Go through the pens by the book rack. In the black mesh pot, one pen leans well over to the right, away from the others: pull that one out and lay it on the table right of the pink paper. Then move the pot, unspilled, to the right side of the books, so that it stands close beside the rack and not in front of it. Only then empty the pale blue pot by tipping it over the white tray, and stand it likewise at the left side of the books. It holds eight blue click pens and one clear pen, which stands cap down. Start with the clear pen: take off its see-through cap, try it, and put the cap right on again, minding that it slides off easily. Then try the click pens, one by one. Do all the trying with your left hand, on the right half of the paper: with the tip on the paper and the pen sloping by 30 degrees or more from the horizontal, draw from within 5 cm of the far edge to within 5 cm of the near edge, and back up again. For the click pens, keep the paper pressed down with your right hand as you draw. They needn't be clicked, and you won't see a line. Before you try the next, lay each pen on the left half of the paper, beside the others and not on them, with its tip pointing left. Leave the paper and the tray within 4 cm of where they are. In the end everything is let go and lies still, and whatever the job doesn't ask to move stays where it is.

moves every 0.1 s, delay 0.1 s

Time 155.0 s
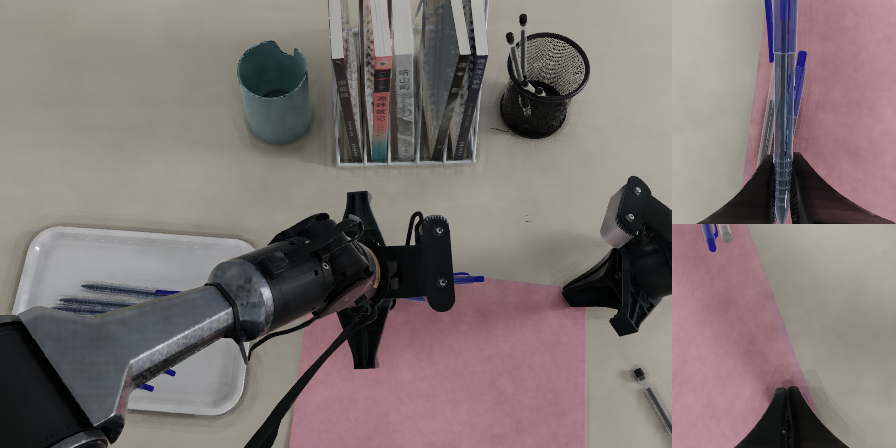C566 R559716319431572496541544580000 L508705319522594526503526404007

R501505497 L474511489482510514493
R501505497 L476513489482509512493
R501505497 L484520492486507509493
R501505497 L490526493490505506493
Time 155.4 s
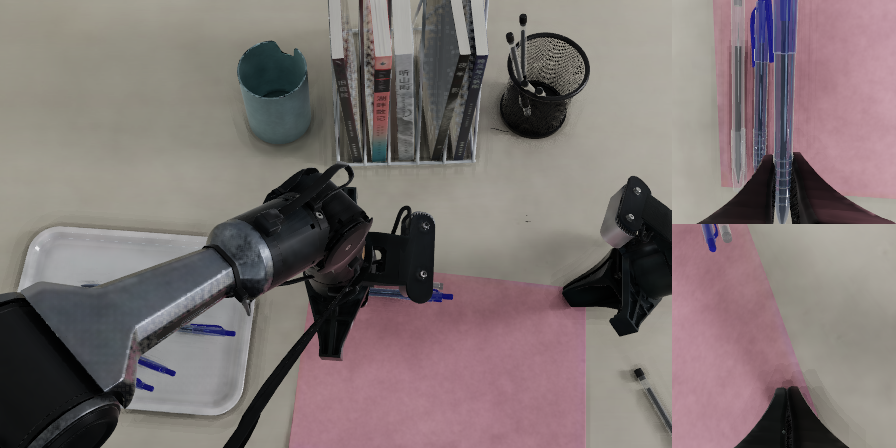C566 R559716319431572496541544580000 L499707317508599507489508401007

R501505496 L495527495494503503493
R501505497 L498525496497501502493
R501505497 L499520496
R501505497 L499516497
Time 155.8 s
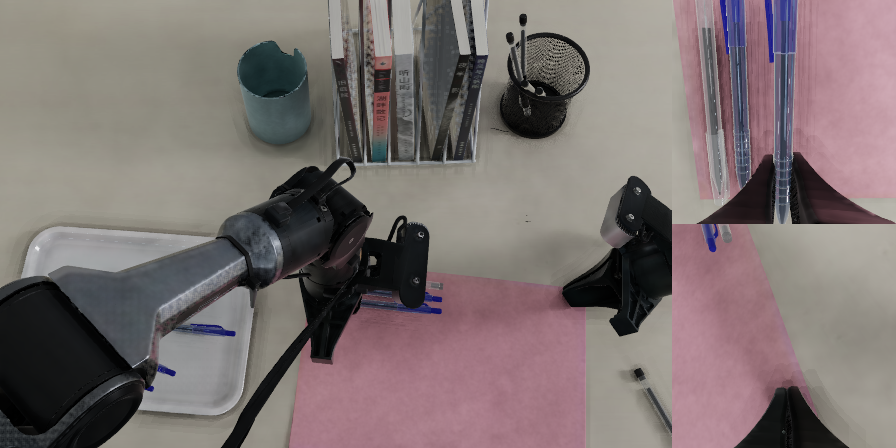C566 R559716319431572496541544580000 L497712316504600502486502401007

R501505497 L499512497
R501505497 L499510497
R501505497 L499509496498501501514
R501505497 L499508496498501501510
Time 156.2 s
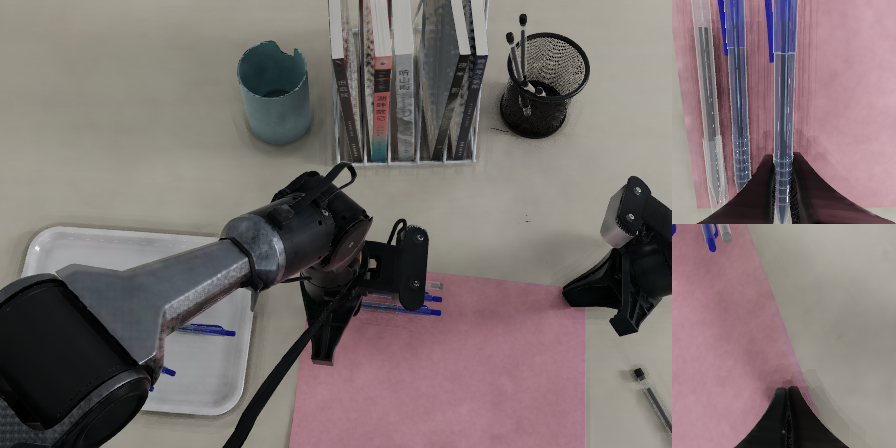C566 R559716319431572496541544580000 L497714316504600502486502401007

R501505497 L499508496498501501506
R501505496 L499508496
R501505497 L499506497
R501505497 L499504498
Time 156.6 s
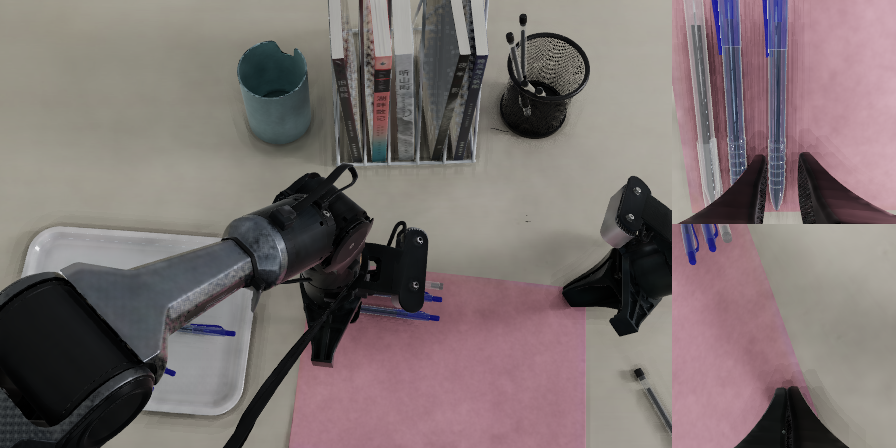C566 R559716319431572496541544580000 L497716316503600501486501401017

R501505497 L498495499
R501505497 L497488499
R501505497 L484479500500501501505
R501505497 L471471502500502502505
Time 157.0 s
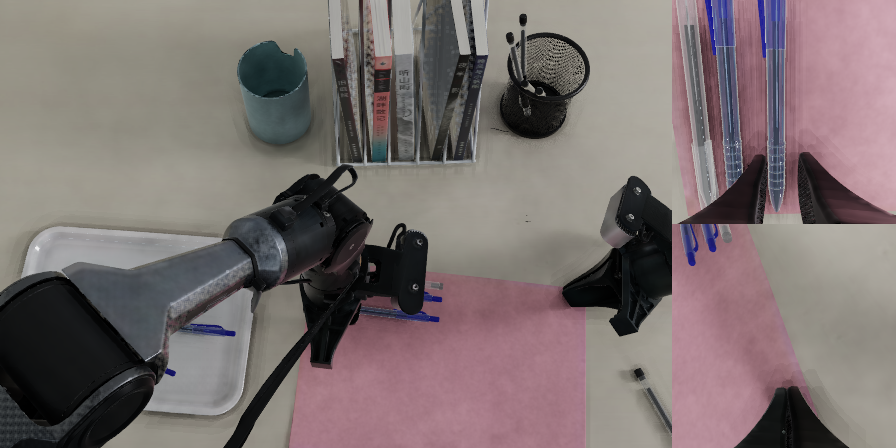C566 R559716319431572496541544580000 L496715316504600500485501401018

R501505497 L460472502499502503513
R501505497 L455477502498503503511
R501505497 L454482502498503503505
R501505496 L466487501499503503500
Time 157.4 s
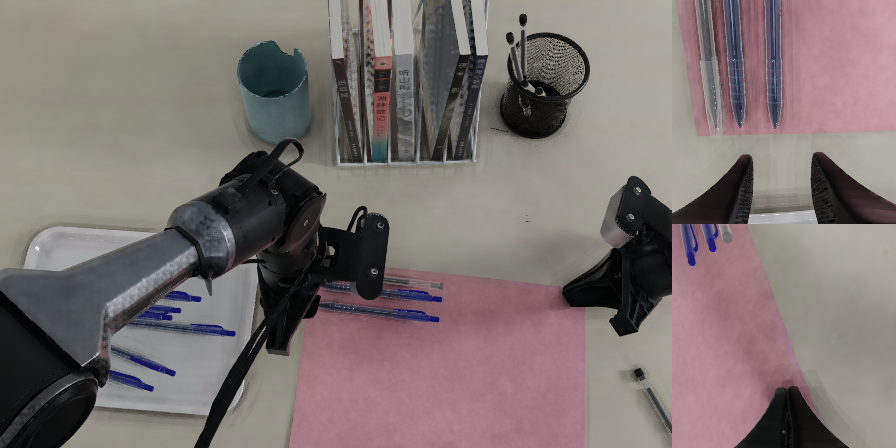C566 R559716319431572496541544580000 L485708317503600500484500401032

R501505497 L467487501499502503511
R502505497 L463485501500501502511
R501505497 L456483501500502502505
R501505497 L465486501
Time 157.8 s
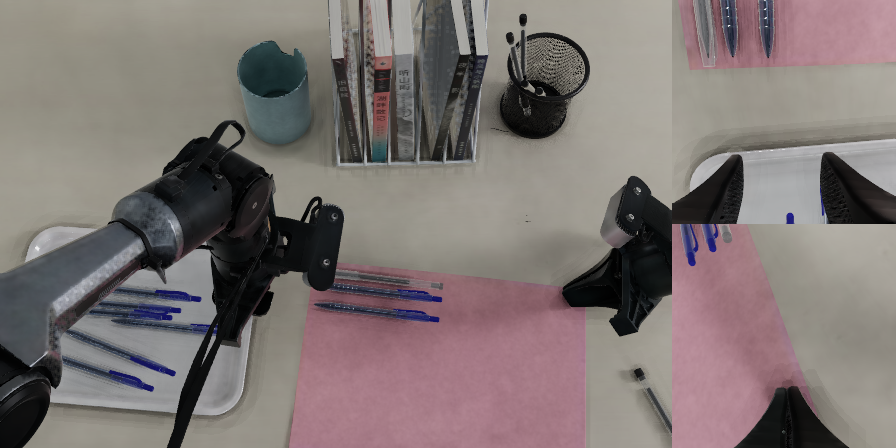C566 R559716319431572496541544580000 L476705318502600499483499401042

R501505497 L465487501500501503511
R501505497 L462486501500501503511
R501505497 L456484501500501503505
R501505497 L465487500
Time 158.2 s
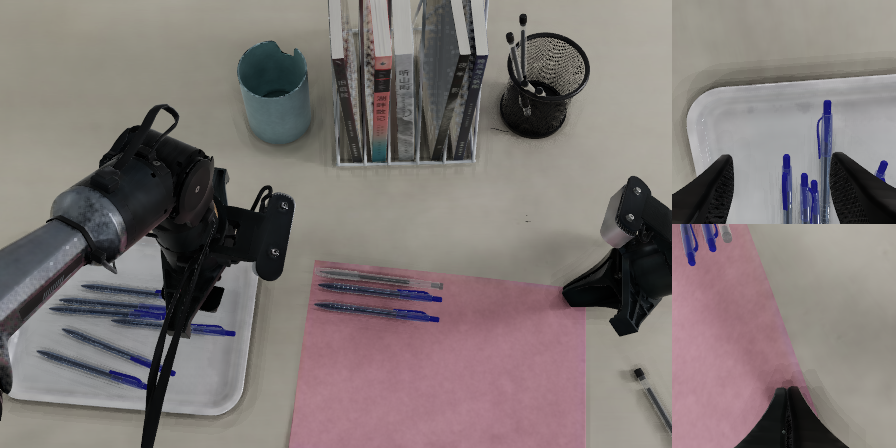C566 R559716319431572496541544580000 L463700319501600499483500401052

R501505497 L468487500500500502510
R501505497 L469488499500500502510
R501505496 L470488499500500502505
R501505497 L473489498
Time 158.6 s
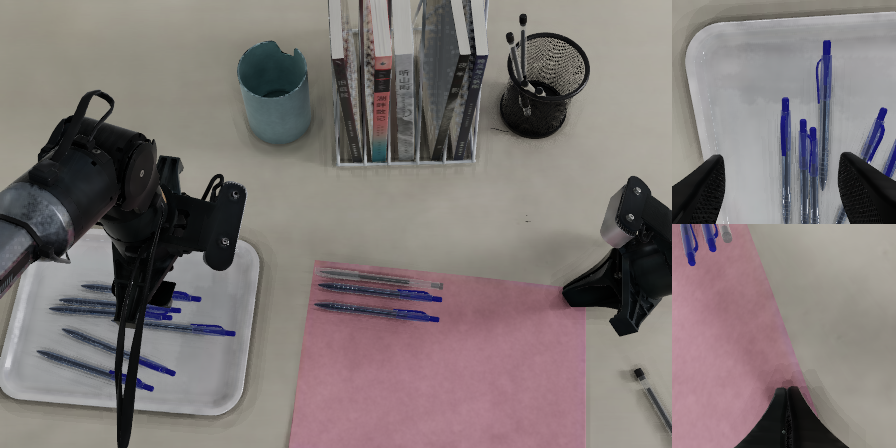C566 R559716319431572496541544580000 L455697321501600500484500401062

R502505497 L477491498
R501505497 L482492498
R501505497 L485493497
R501505497 L486494497500500502500
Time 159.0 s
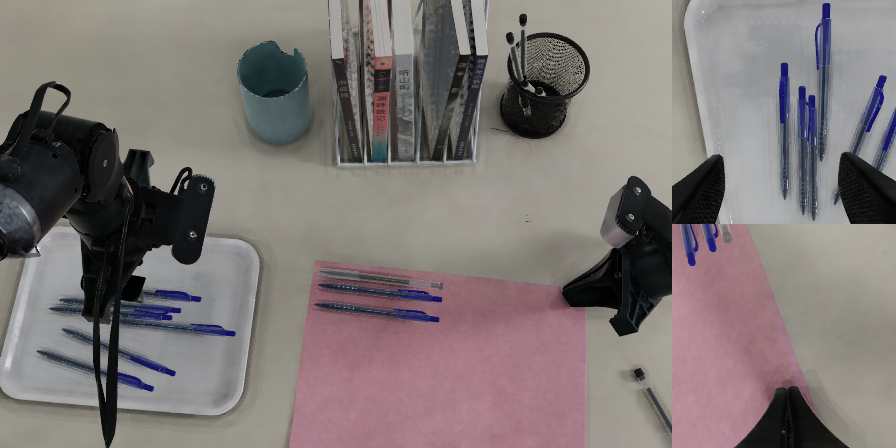C566 R559716319431572496541544580000 L448695321501600501484501401062

R501505497 L486494497
R501505496 L487494497
R501505496 L487494498
R501505497 L488494498
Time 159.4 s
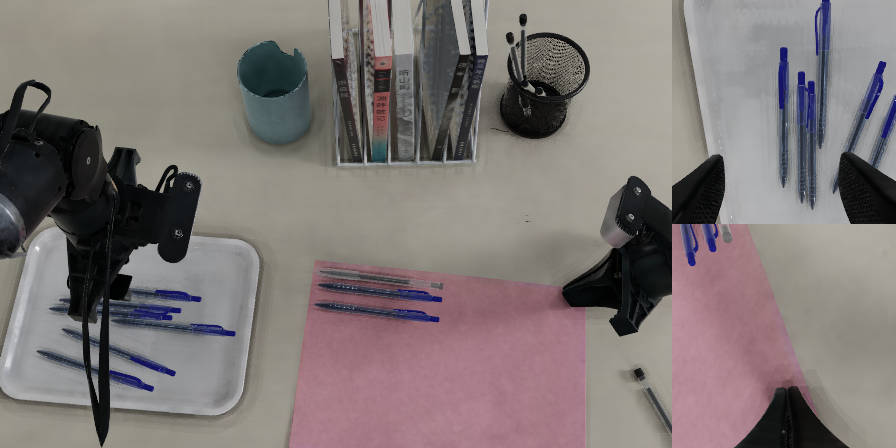C566 R559716319431572496541544580000 L445694322501600501485501401062

R502505497 L491495497
R502505497 L493495497
R501505497 L495495497
R501505497 L495496497
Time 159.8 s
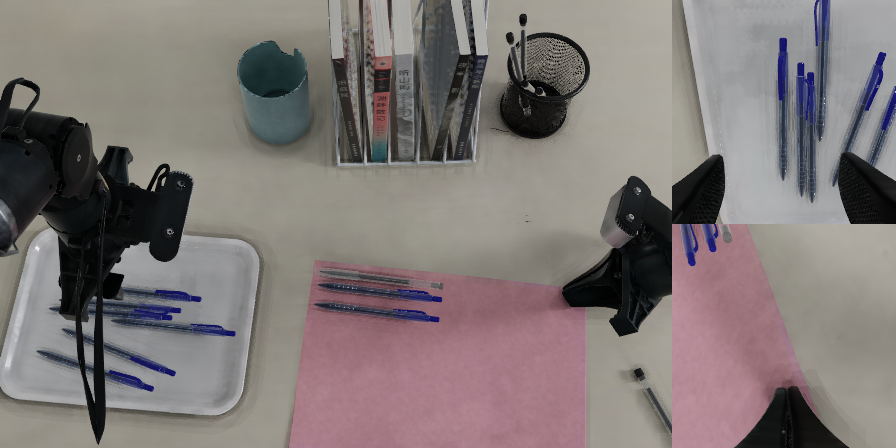C566 R559716319431572496541544580000 L443694322501600501485501401062

R501505497 L495496497
R501505497 L495496497
R502505497 L496497498
R501505497 L498498499
R501505497
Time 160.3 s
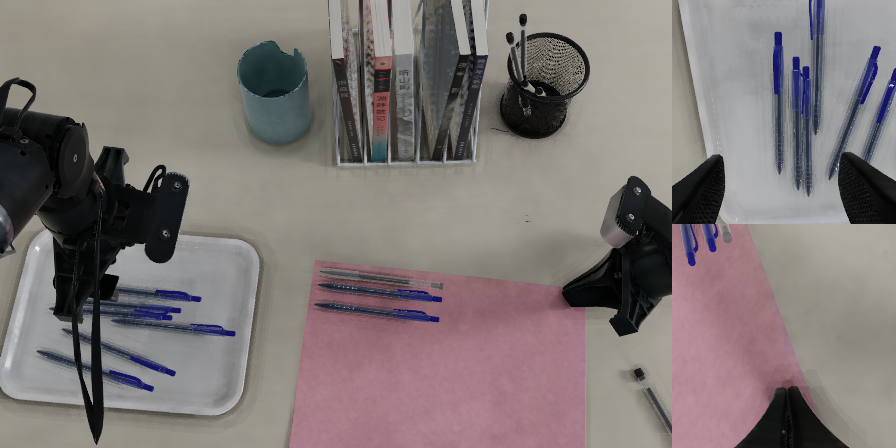C566 R559716319431572496541544580000 L442693321499600501484501401062

R501505497
R501505497
R501505497
R501505496
R501505497 L498506502501499499494
R502505497 L495512504501499499494
R502505497 L489525506501499499470
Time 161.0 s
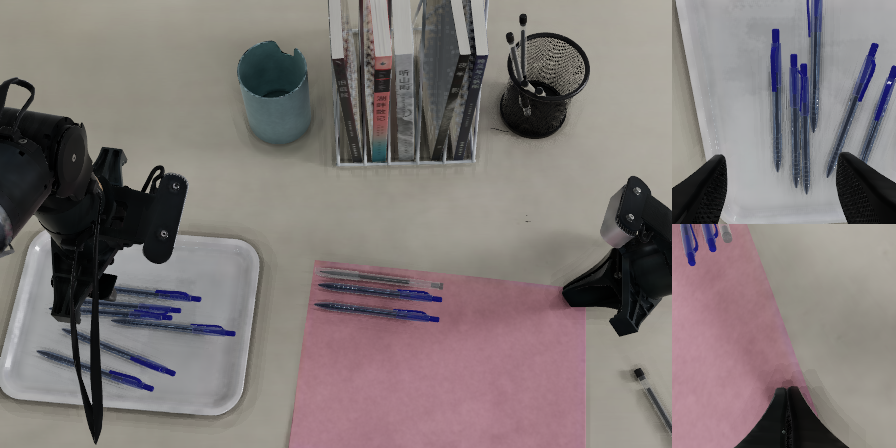C566 R559716319431572496541544580000 L441693321499600500485500401058

R501505497 L485536507500500499473
R501505497 L488534505500500499487
R502505497 L490536505500500499484
R501505497 L492540505500500499485
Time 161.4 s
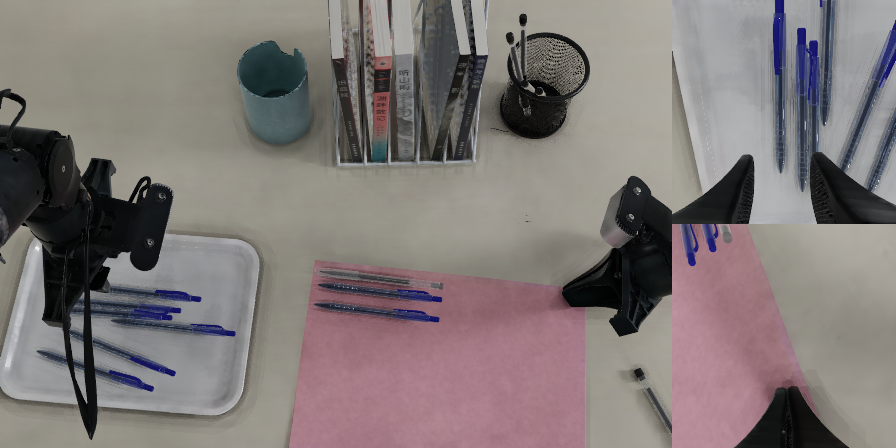C566 R559716319431572496541544580000 L436701322499600500485500401027

R501505497 L495534504500500499493
R501505496 L498531502
R502505497 L501528501
R502505497 L502524500
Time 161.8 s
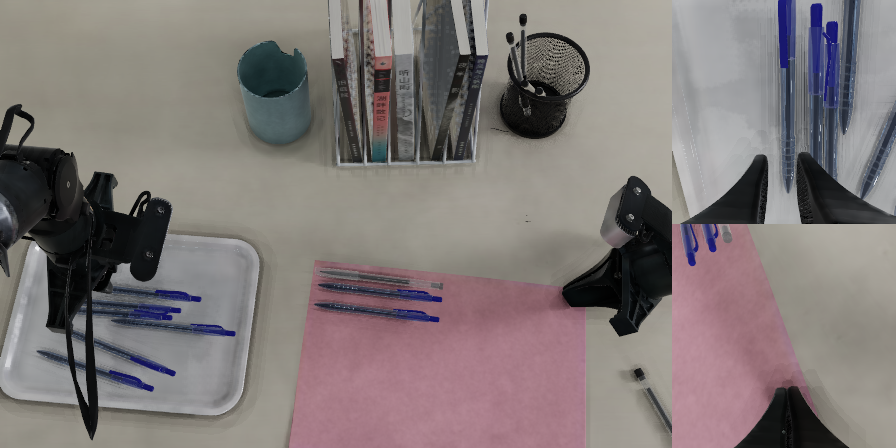C566 R559716319431572496541544580000 L434711323499600500483500401016

R501505497 L502519500
R501505497 L502512499
R502505497 L502508499
R501505497 L502508499
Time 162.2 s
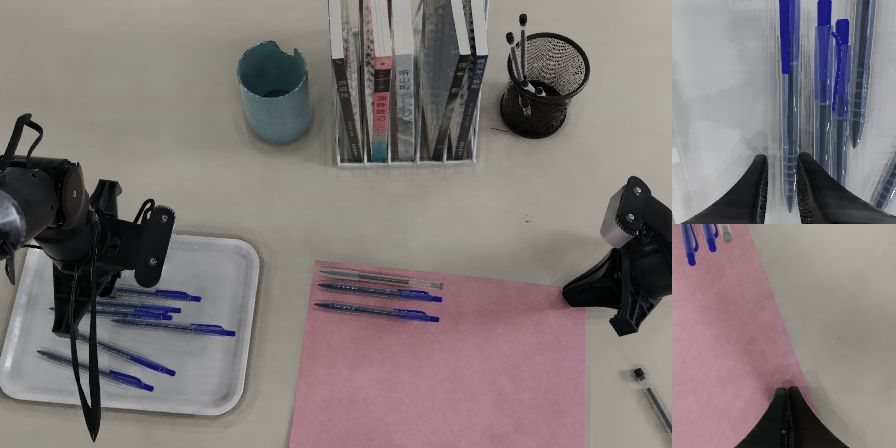C566 R559716319431572496541544580000 L434715324499600501483501401016

R501505496 L502508499
R501505497 L502508499
R502505497 L502508499
R501505497 L502508499500498499484
R501505497 L502507499500499499484
R502505497 L501507499500499500494
R502505497 L501507499500499500494
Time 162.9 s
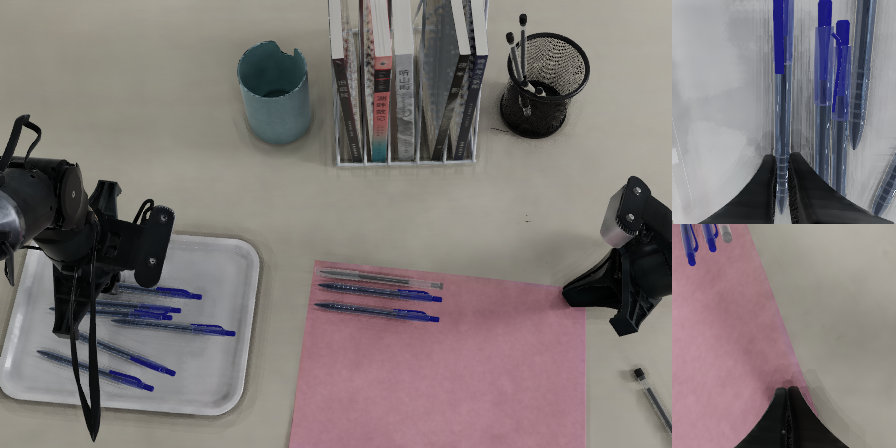C566 R559716319431572496541544580000 L434715323499600501484501401007

R501505497 L501507499500499500494
R501505497 L501500499
R502505497 L500494499
R502505497 L508486498502500500494
R502505497 L516477498505500500494
R501505497 L529477500510500499494
R501505497 L538482499513500499494
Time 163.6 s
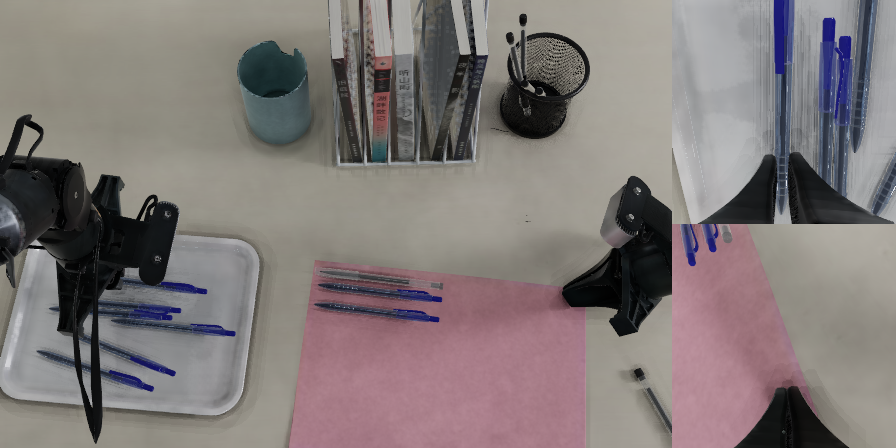C566 R559716319431572496541544580000 L437711324500600505485505401007

R502505497 L539487499514499498494
R501505497 L541489503515498496494
R501505497 L542489504515498494494
R501505497 L543489503515498492494
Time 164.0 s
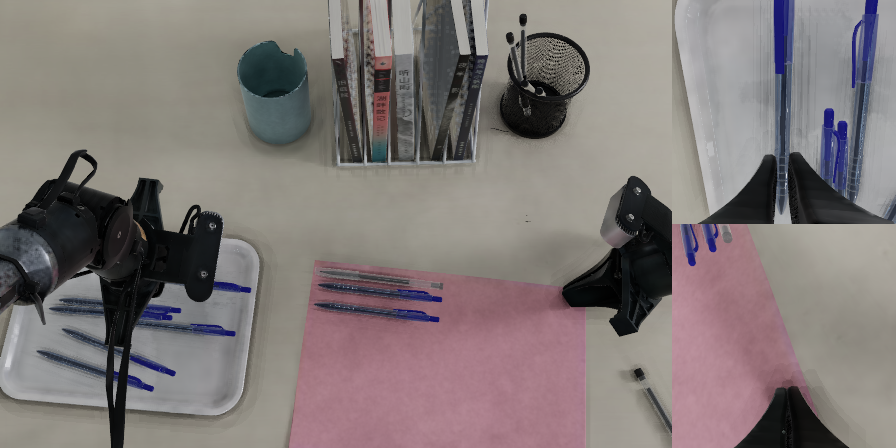C566 R559716319431572496541544580000 L450708323503598518486519403007

R502505496 L544488503514498490494
R502505497 L545488503514497488494
R501505497 L544488503513497488494
R501505497 L540489502510497488494
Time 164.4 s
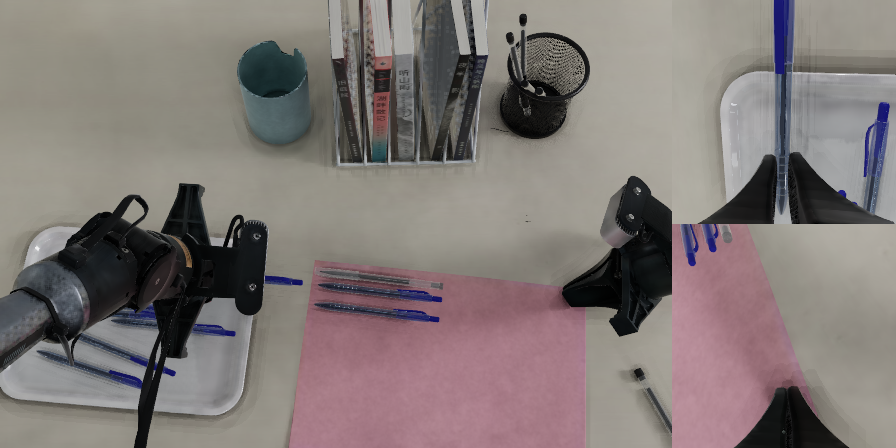C566 R559716319431572496541544580000 L464706323512594532491533406007

R502505497 L534490502508498489494
R502505497 L528491502506498490494
R501505497 L524492501505499492494
R501505497 L520493501504499493494
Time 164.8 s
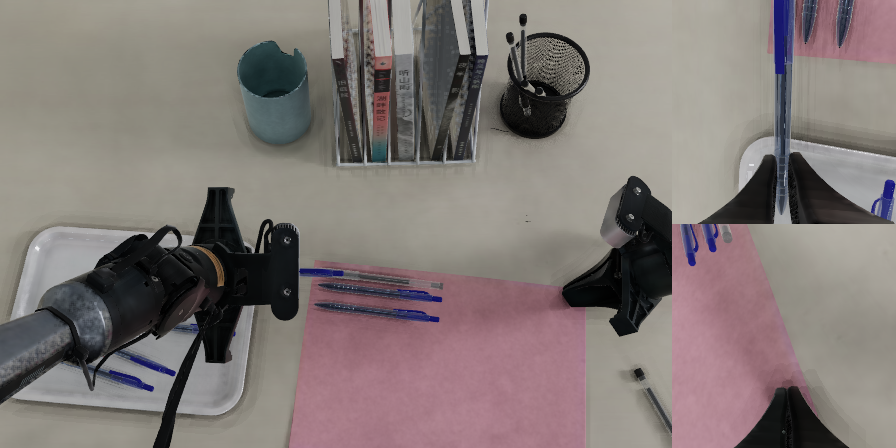C566 R559716319431572496541544580000 L474705323521589540498541409007

R501505497 L516495500504500495494
R502505497 L513495500503500495494
R502505497 L512496500502500496494
R502505497 L512496500502500496494
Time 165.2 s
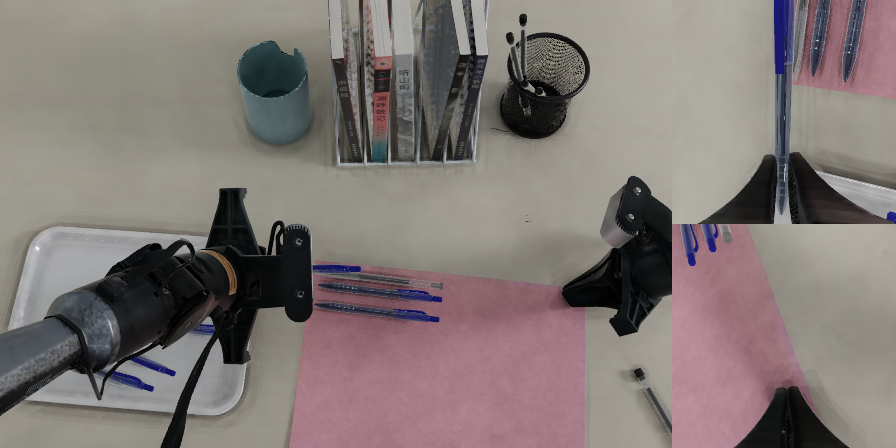C566 R559716319431572496541544580000 L478704324525587543501544410007

R502505497 L513496500502499495494
R501505497 L513496500502499495494
R502505497 L509497500502500497494
R502505497 L506498500
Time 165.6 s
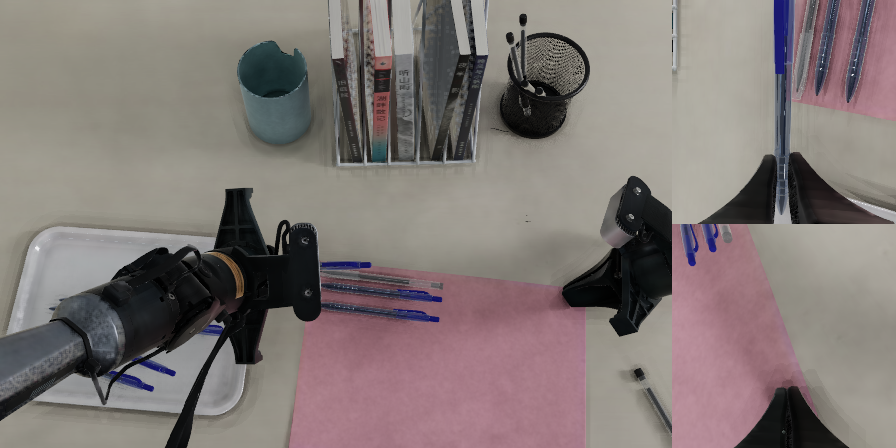C566 R559716319431572496541544580000 L481703324528585544504545411007

R502505497 L504498500
R502505497 L504499499
R502505497 L504499499
R501505497 L504498499
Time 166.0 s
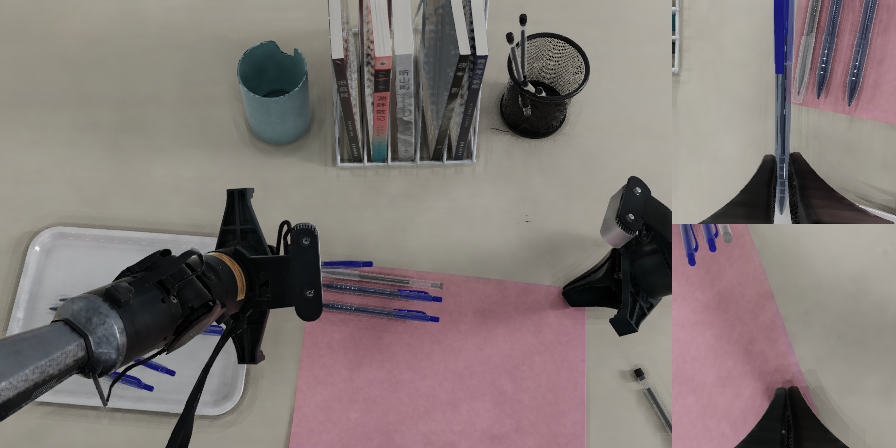C566 R559716319431572496541544580000 L481703324528585545505545411007

R501505497 L503498500
R502505497 L502499500
R502505497 L502499500
R501505497
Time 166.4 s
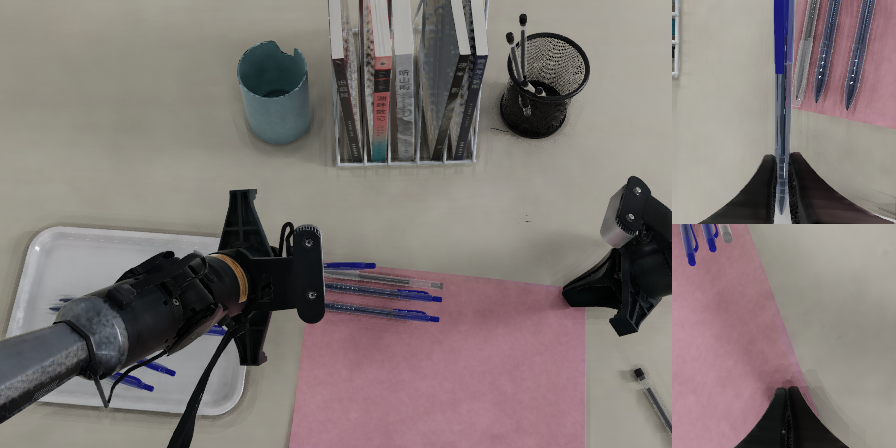C566 R559716319431572496541544580000 L482703324529585545504546411007

R501505497
R502505497
R502505497
R502505497 L508499501500499497494
R501505497 L516499501500499494494
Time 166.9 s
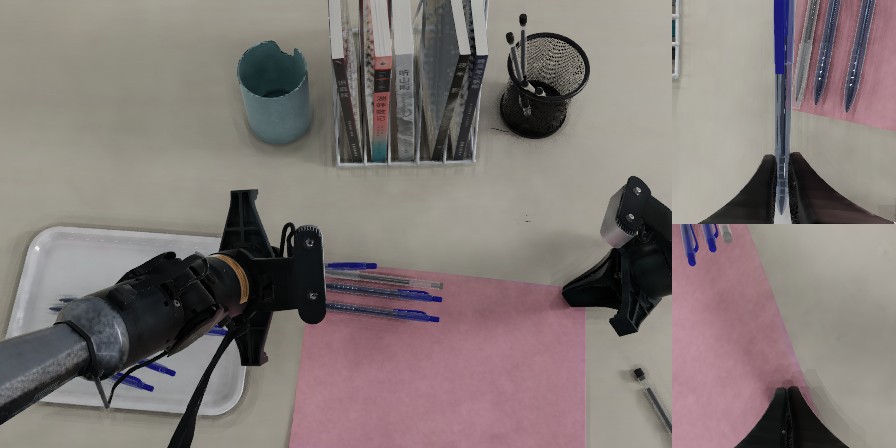C566 R559716319431572496541544580000 L483703323529585545504546411007

R502505497 L529500500500497488494
R502505497 L540500501500496484494
R502505497 L537499502499496485494
R501505497 L539498502498495483494
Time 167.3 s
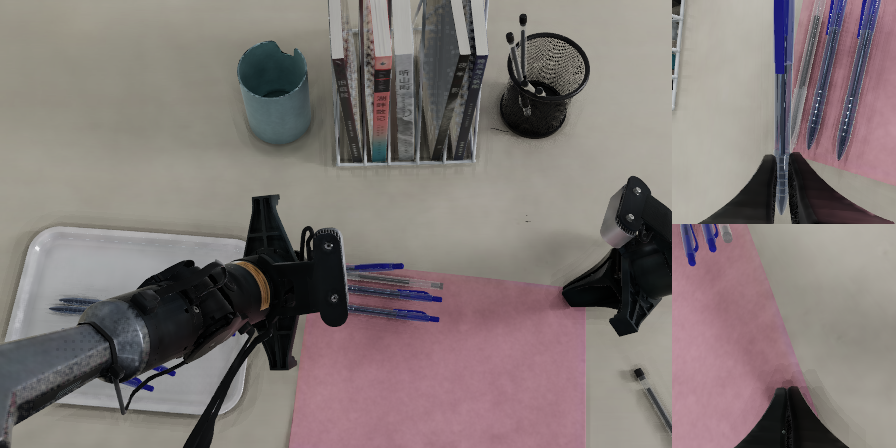C566 R559716319431572496541544580000 L491704323538581545510545411007

R502505497 L541498502497494481494
R502505497 L537498502497495483494
R502505497 L539497501497497483494
R502505497 L542497501496497482494
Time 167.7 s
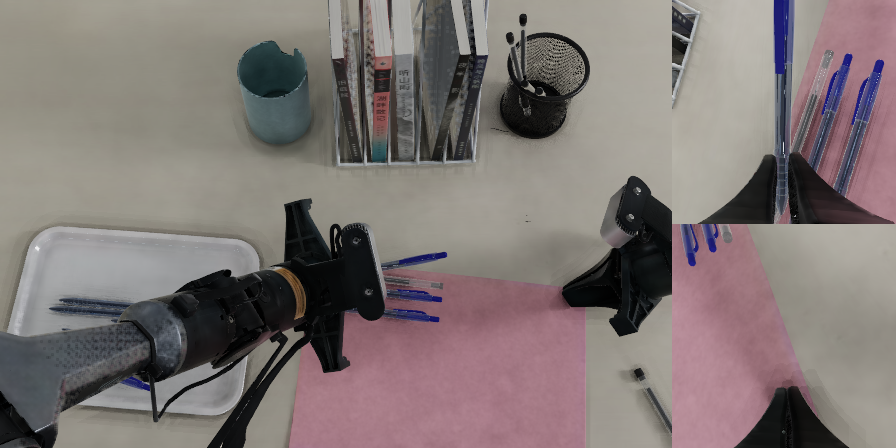C566 R559716319431572496541544580000 L504705323549575545523539411007

R502505497 L534497502496497484494
R502505497 L536497501495497483494
R501505497 L540497501493497481494
R501505497 L532497501495498485494
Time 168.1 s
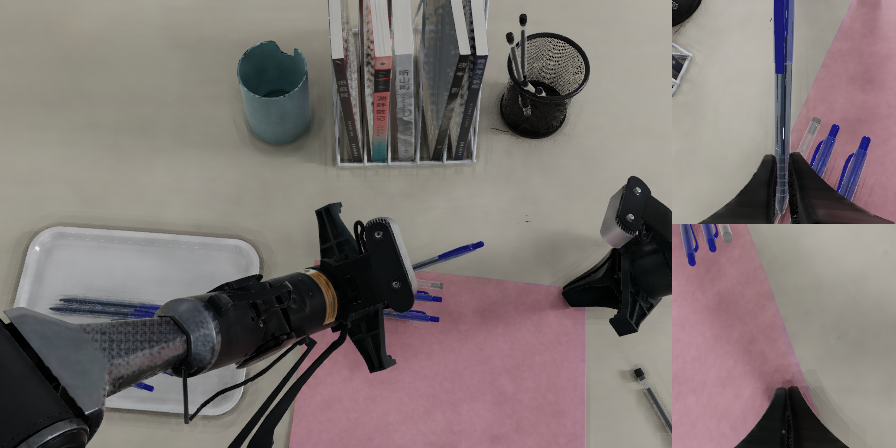C566 R559716319431572496541544580000 L515705322560567543533528410007

R502505497 L534497501494499484494
R502505497 L538497501492499482494
R502505497 L530496501493499486494
R501505497 L528499500494499487494
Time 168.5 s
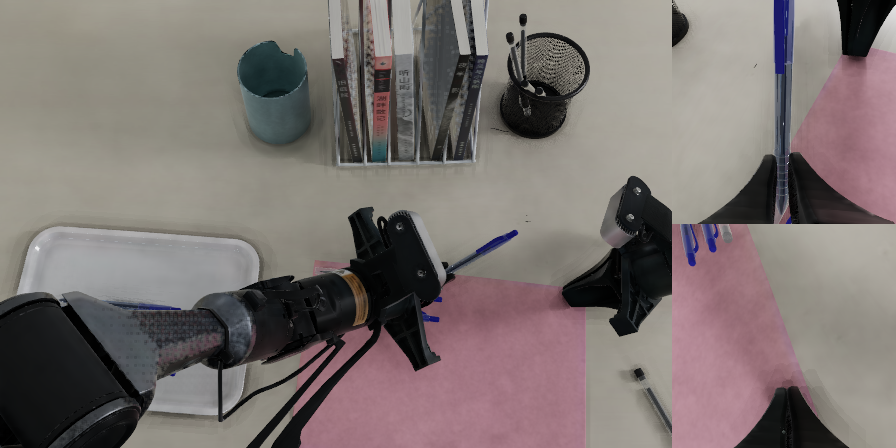C566 R559716319431572496541544580000 L525706322569560540538516409007

R502505497 L528502500494499486494
R502505497 L522509501495499489494
R502505497 L515512503497498492494
R502505497 L507510504499498495494
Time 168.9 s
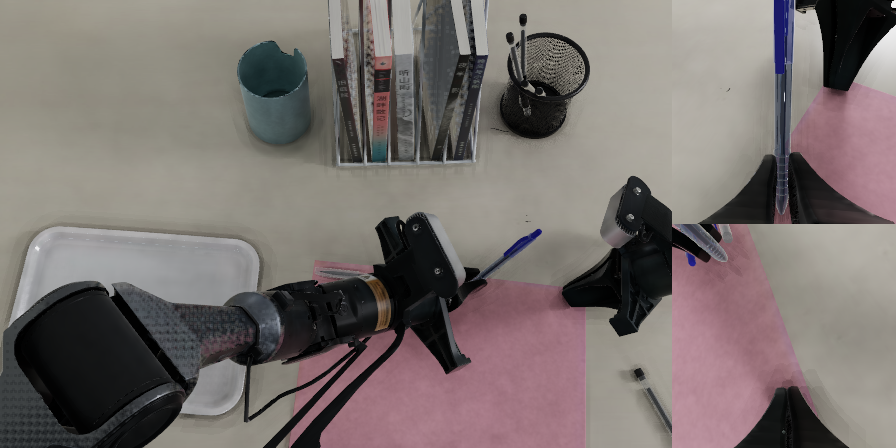C566 R559716319431572496541544580000 L534708321577554535540504408007

R502505497 L503509504
R501505497 L500508500
R502505497 L499508498500500502494
R502505497 L499508484499503503494
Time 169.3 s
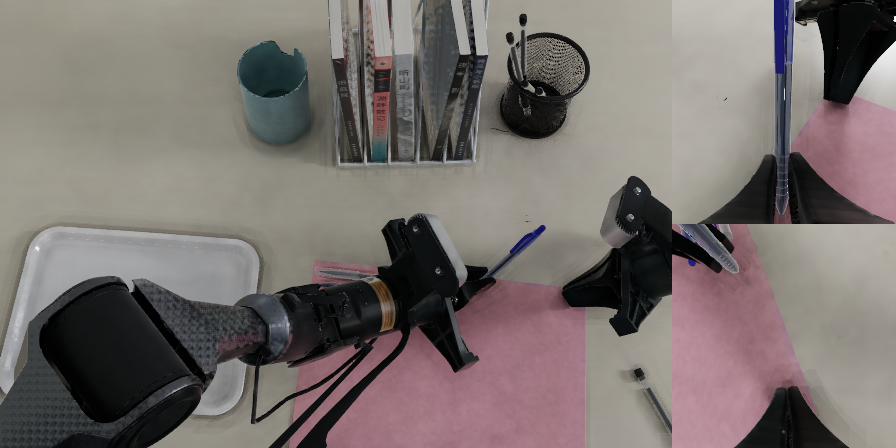C566 R559716319431572496541544580000 L536709322580549536541501409007

R502505497 L501508471499505503494
R502505497 L501508459499508503494
R502505497 L499509453500509503494
R502505497 L497509460500508503494
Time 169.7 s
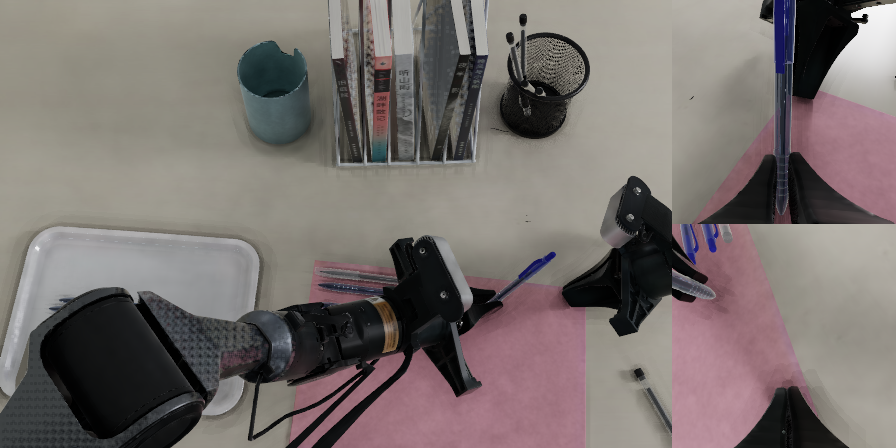C566 R559716319431572496541544580000 L538709315581548532537500407007

R502505497 L495509460500508503494
R502505497 L494509458499508504494
R502505497 L494509461499507504494
R502505497 L492510459500507504494
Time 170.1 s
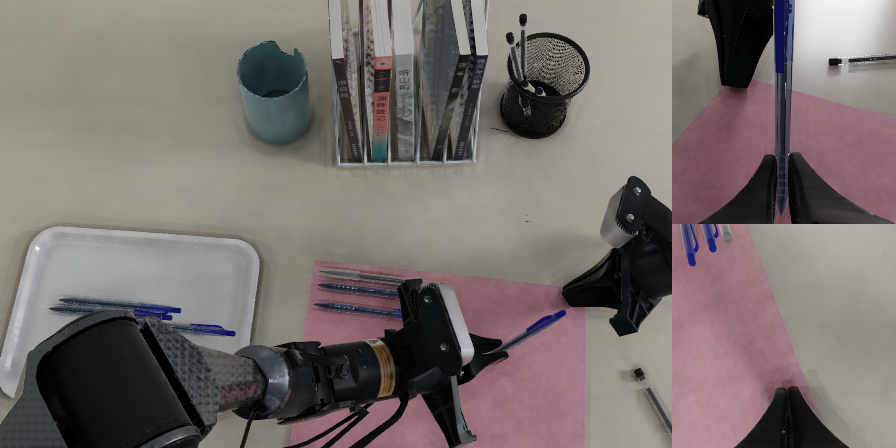C566 R559716319431572496541544580000 L538709300585548523526501403007

R502505497 L490510458500508504494
R502505497 L490509462500507504494
R502505497 L488510461500508504494
R502505497 L486510459500508504494
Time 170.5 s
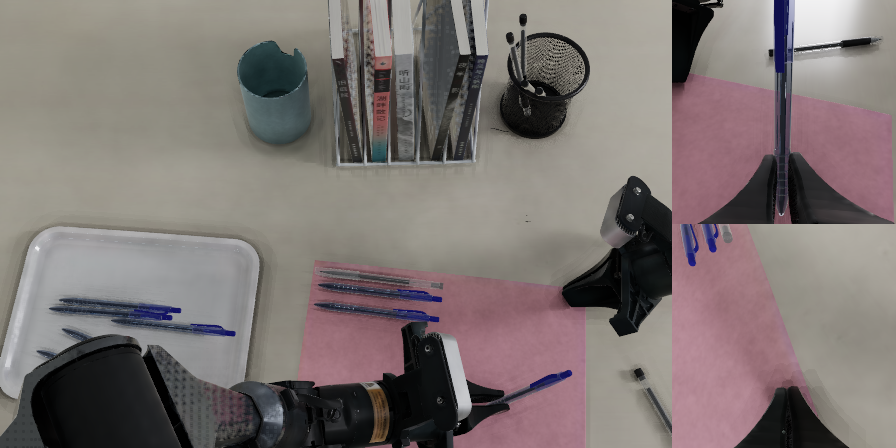C566 R559716319431572496541544580000 L537710288586548515517501401003

R502505497 L488508470500506503500
R502505497 L496500491501502500500
R502505497 L501496508501498499500
R502505497 L500500500500500500500
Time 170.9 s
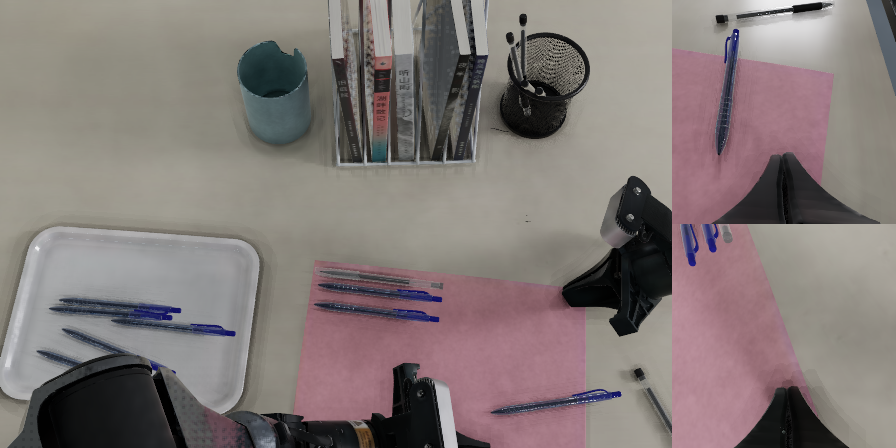C566 R559716319431572496541544580000 L533714278585552509510500401000

R502505497 L500500500
R502505497
R502505497
R501501498501499498500 L500495502
R502496499503499498500 L499490502
R506491504505500497500 L501483503502499503514
R510485509507501496500 L502478505503498506506
R516483515508502496500 L504481507506498511505
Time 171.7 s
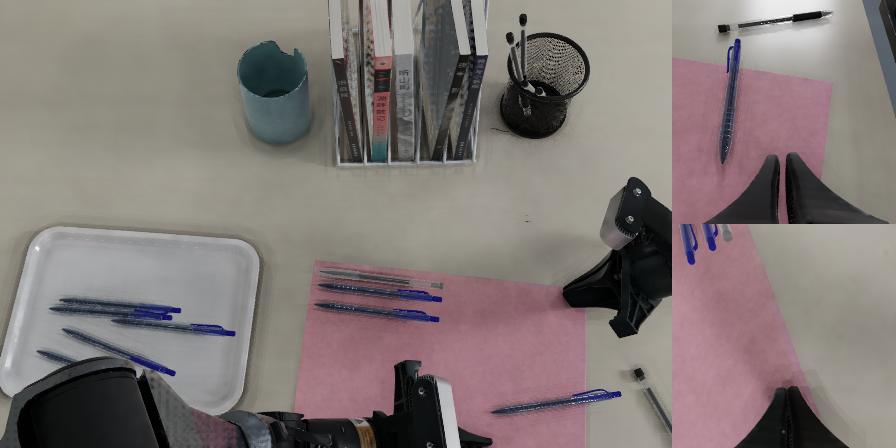C566 R559715319432573498542542581000 L534710278584553509511501401006

R520483519509504496500 L507485508508497515500
R521485519508504497500 L508489510507496518508
R518487517507503497500 L507491511506496520506
R512488512505502498500 L505493512504496521509
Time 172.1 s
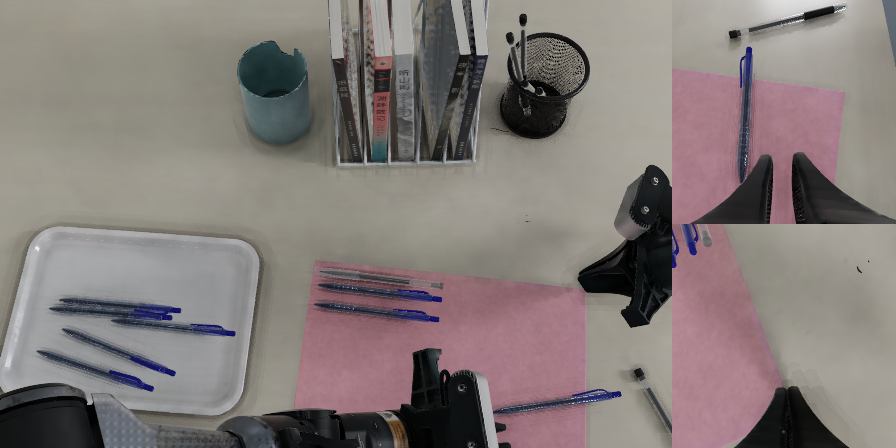C566 R563713322434575504546536581000 L536706280577563515511509401011

R508490509504501499500 L504494511502496521507
R506490507503500499500 L504493510500496521509
R506490507503500499500 L504492509498496521506
R505490506503500499500 L504494508495496521509
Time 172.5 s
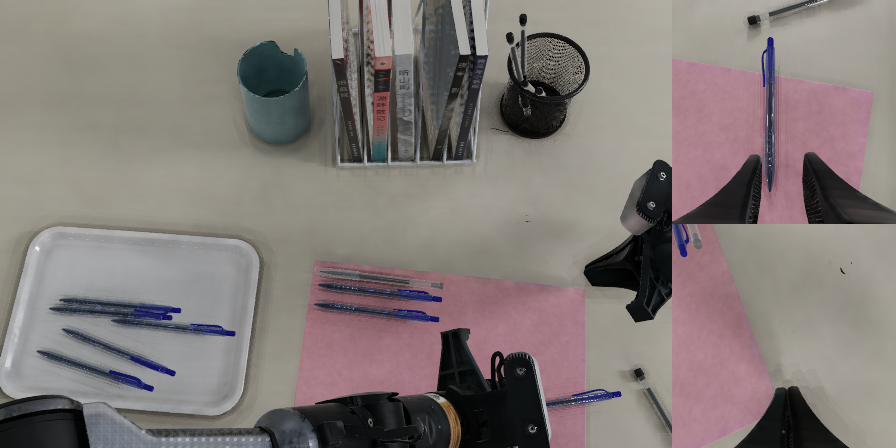C566 R565713324435576506547534581000 L539703285558578521513516402024

R505491505 L502497507493496521507
R504492504 L501497506491498520509
R502495502 L500498505491498518507
R500497500 L498498503492499515500
